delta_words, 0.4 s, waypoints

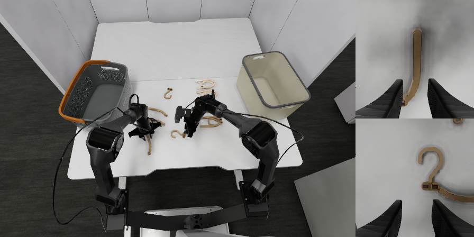R 45 879 422, -29 95 -9, 16 14 98, 33. L -156 938 403, 4 99 -15, 93 2 37, 28. Camera 993, 0 88 48, 100 0 0

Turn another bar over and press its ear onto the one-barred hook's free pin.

R left 4 up 23 near 22 tipnear 14 cw 25 tipleft 5 open 1 L right 0 tipaway 0 open 1
